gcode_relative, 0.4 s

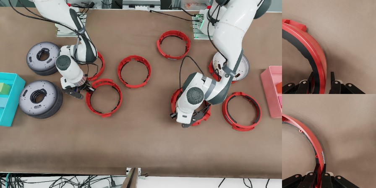R 517 -306 38, 3 6 -100, -40 -92 -6, 9. L 661 244 69, 0 1 -100, 55 -83 -1, 34. Camera 881 24 1056, -33 0 -95, -1 100 0

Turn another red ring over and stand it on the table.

T1 G91 G1 X-0.1 Y-0.4 Z1.5 A0.1 B0.1 C-0.2 S36.3
T2 G91 G1 X-0.1 Y0.1 Z2.0 A0.1 B0.3 C-0.1 S0.2
